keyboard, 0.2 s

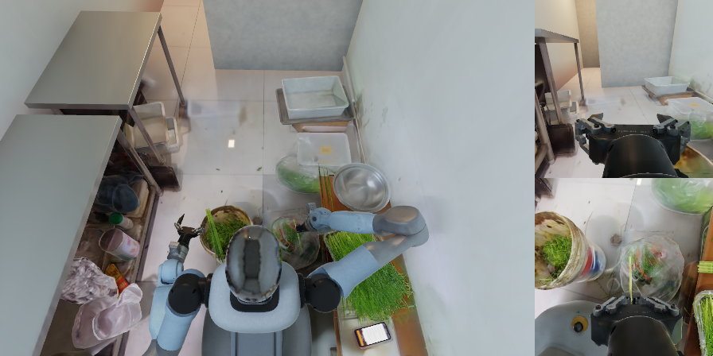R 183 1360 471, -23 96 13, 95 19 24, 5. L -333 1257 514, 15 27 95, 99 1 -16, 104. Camera 1841, 2 86 50, 100 -2 0

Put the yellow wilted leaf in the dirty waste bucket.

R> a55 f2 w12 e3 j3 x5
